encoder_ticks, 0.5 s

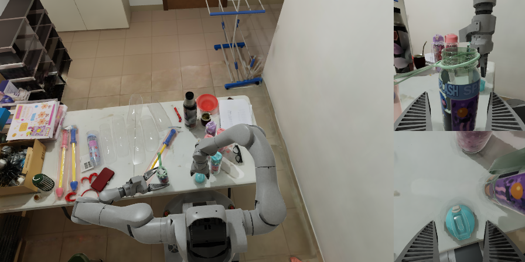R joints 41 -2 -146 -101 -157 1 -35, 401 -13 45, 0 1 -100, -26 -96 -1, 94. L joints 7 72 140 -76 -75 -67 -39, 391 208 112, 40 -88 -24, -91 -41 0, 114. Camera -167 40 1472, 53 -3 -84, -8 -100 -1
2519,2025,390,904,263,2054,1649,94,2125,2869,3643,1180,1199,1286,1605,114

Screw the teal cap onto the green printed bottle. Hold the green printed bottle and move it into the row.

2504,2048,374,923,270,2052,1668,90,2149,2856,3606,1179,1221,1301,1629,110
